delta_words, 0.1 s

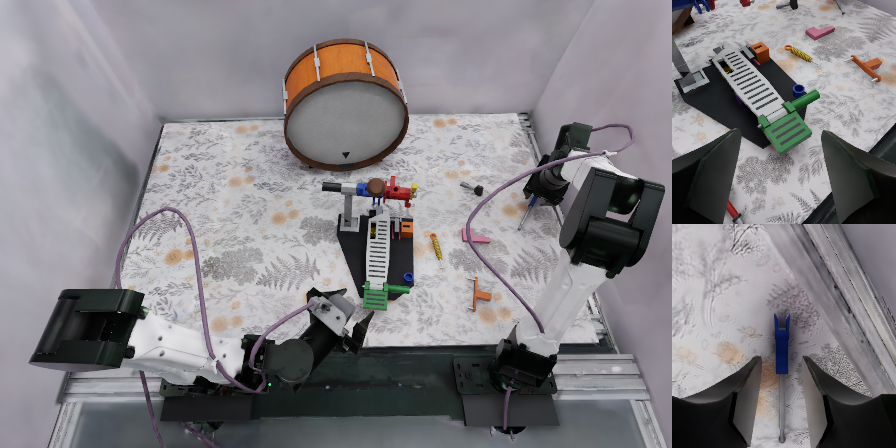R 509 824 565, 27 87 41, 83 1 -56, 32. L 23 704 238, 64 8 76, 76 0 -64, 66. Camera 853, -2 86 51, 100 2 0

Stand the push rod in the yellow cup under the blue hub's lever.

R right 3 down 7 away 5 tipaway 0 open 1 L right 0 tipaway 0 close 1
